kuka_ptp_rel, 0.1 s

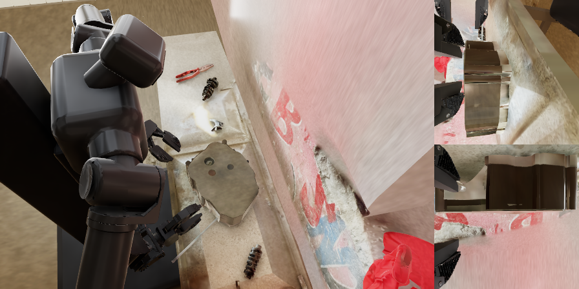R joints 34 -47 60 -109 60 44 -58, 164 -146 102, 94 33 0, 1 -3 100, 69. L joints 21 77 -66 -123 -168 24 -29, 129 103 107, 59 -70 -40, 77 64 0, 36. Camera 96 -525 1048, 18 54 -82, 95 -32 0

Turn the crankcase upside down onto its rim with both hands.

END
